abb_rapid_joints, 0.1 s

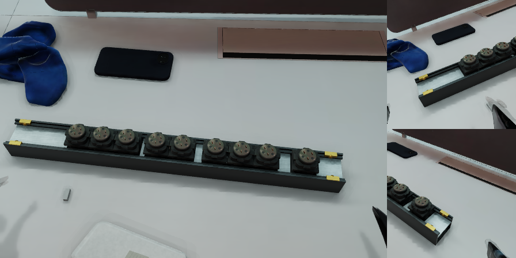R joints -20 50 18 15 -42 -23, 304 -277 139, 87 40 -27, 45 -88 15, 88. L joints 21 61 23 18 46 25, 327 293 140, 86 -43 -28, -48 -87 -14, 88. Camera 80 -13 593, 58 1 -81, 2 -100 0
T_ROB_R: MoveAbsJ [-19.6,50.3,17.5,15.1,-42.1,-22.6], vmax, fine, tool0;
T_ROB_R: g_MoveTo 87.6;
T_ROB_L: MoveAbsJ [21.5,61.4,23.0,18.3,46.0,25.3], vmax, fine, tool0;
T_ROB_L: g_MoveTo 87.6;

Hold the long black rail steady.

T_ROB_R: MoveAbsJ [-19.2,66.5,32.7,-1.6,-50.8,-42.0], vmax, fine, tool0;
T_ROB_R: g_MoveTo 82.4;
T_ROB_L: MoveAbsJ [19.8,78.4,42.6,-5.4,51.5,49.2], vmax, fine, tool0;
